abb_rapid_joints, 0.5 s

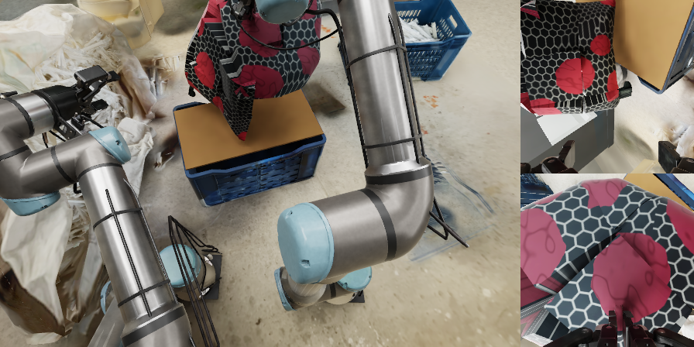R joints 106 -88 55 -86 -91 -45, 501 40 629, 47 12 -87, -78 51 -36, 9. L joints 119 -124 115 -129 -133 -30, 339 367 541, 81 -34 -48, -20 61 -77, 88. Camera -159 -7 1038, 48 2 -88, 2 -100 -2
T_ROB_R: MoveAbsJ [106.1,-88.2,55.3,-86.3,-90.9,-45.0], vmax, fine, tool0;
T_ROB_R: g_MoveTo 9.3;
T_ROB_L: MoveAbsJ [118.9,-124.2,114.6,-129.4,-133.4,-30.1], vmax, fine, tool0;
T_ROB_L: g_MoveTo 87.6;

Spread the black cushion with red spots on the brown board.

T_ROB_R: MoveAbsJ [117.1,-88.3,56.8,-91.2,-94.9,-34.4], vmax, fine, tool0;
T_ROB_R: g_MoveTo 0.2;
T_ROB_L: g_MoveTo 87.2;
